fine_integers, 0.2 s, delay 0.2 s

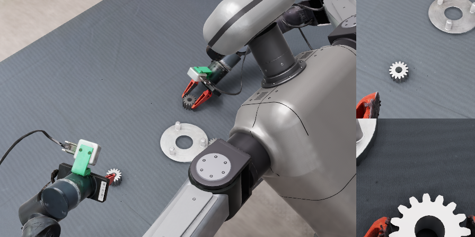R 406 -151 19, 17 81 -56, 98 -21 0, 42. L 270 307 273, 30 -74 -61, -93 -38 0, 61. Camera -291 652 1247, 43 -46 -78, -73 -68 0
40580,-15094,1876,-18277,-14790,-9627,4188,26964,30697,27294,20285,-13616,10077,6111

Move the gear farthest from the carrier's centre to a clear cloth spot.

40474,-15001,3472,-18178,-14899,-9573,0,26946,30680,27296,20291,-13624,10078,6067
